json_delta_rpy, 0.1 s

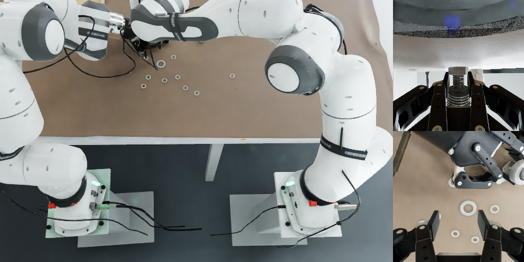R 456 147 79, -2 3 -100, 58 -81 -4, 57. L 559 107 21, 7 -92 -40, 100 6 4, 31. Camera -219 6 985, 37 -2 -93, 0 -100 2

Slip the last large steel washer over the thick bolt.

{"right": {"position": {"x": 0.5, "y": -0.3, "z": -7.6}, "rotation": {"roll": -0.2, "pitch": -0.1, "yaw": 0.0}}, "left": {"rotation": {"roll": -0.1, "pitch": 0.1, "yaw": -0.4}, "grip": 0.00}}
